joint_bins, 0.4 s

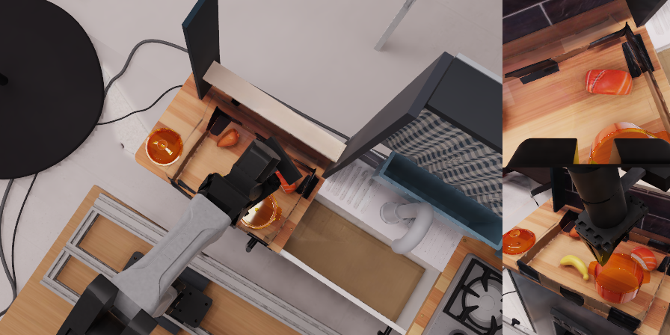R joints -7 81 47 -35 5 15, 260 -36 46, 33 -13 -93, -39 -92 -1, 4. Camera 196 -83 953, 13 7 -99, 53 -85 1

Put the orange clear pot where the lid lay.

128 131 126 131 128 129 0
